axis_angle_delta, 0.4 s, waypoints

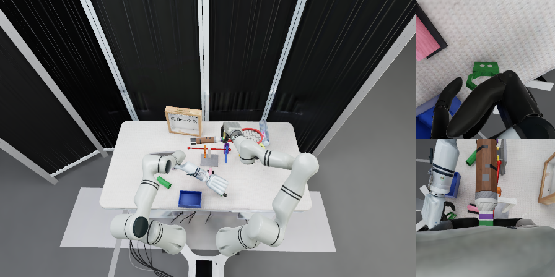R 468 -86 314, -10 57 -82, 99 12 -4, 19, tips -15 98 107, -32 117 133, -29 87 77, -41 86 60, -60 81 54. L 294 -76 64, -4 4 -100, -56 -83 -1, 68, tips 21 83 125, 43 138 142, 36 84 80, 49 85 63, 64 81 53. Camera -173 -37 1255, 56 2 -83, 3 -100 -1

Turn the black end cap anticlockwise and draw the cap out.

right position: -0.1 0.1 0.3; rotation: -0.72 0.03 0.70 4.0; gripper: 0.0; thumb: 0.0 0.0 0.0; index: 0.0 0.0 0.0
left position: -0.3 0.2 1.2; rotation: -0.44 0.22 0.87 0.1; gripper: 7.4; thumb: 0.0 0.0 0.0
